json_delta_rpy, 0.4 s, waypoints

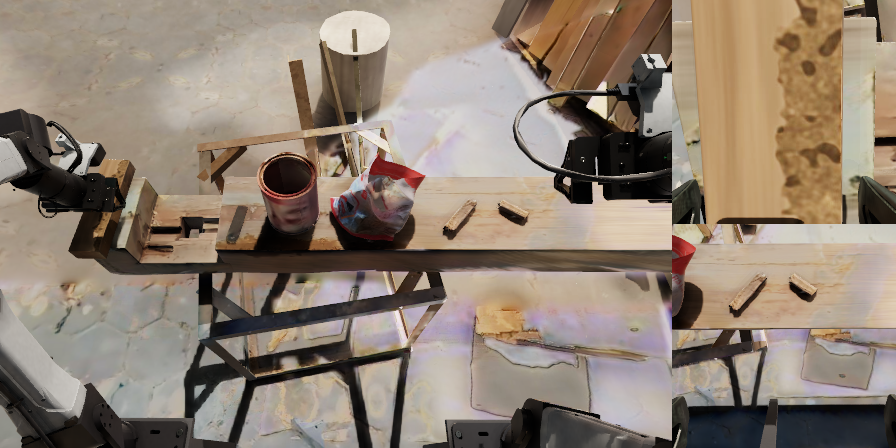R 272 -341 318, 46 -1 -89, 0 -100 1, 98. L 427 447 30, 31 -2 -95, -1 -100 2, 77. Camera -10 -30 703, 50 1 -87, 0 -100 -1

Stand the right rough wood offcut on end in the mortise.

{"right": {"position": {"x": -0.1, "y": 0.1, "z": 0.1}}, "left": {"position": {"x": -13.6, "y": -4.4, "z": 48.3}, "rotation": {"roll": 0.6, "pitch": -0.5, "yaw": 0.1}, "grip": 0.80}}
